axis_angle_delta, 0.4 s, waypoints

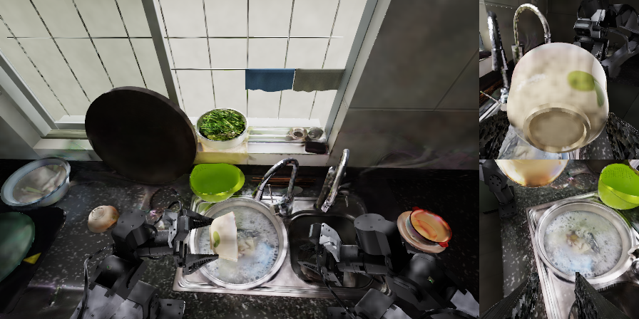R 109 -117 228, 23 80 -55, 95 -31 -6, 36. L 128 113 268, 17 -98 -9, -98 -18 8, 94. Camera -110 24 832, 67 4 -74, 4 -100 -2

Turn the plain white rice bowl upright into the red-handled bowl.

right position: -1.3 5.2 3.5; rotation: 0.92 -0.30 0.26 15.3; gripper: 3.6
left position: -1.0 -0.9 1.9; rotation: -0.60 -0.52 -0.61 9.2; gripper: 5.3
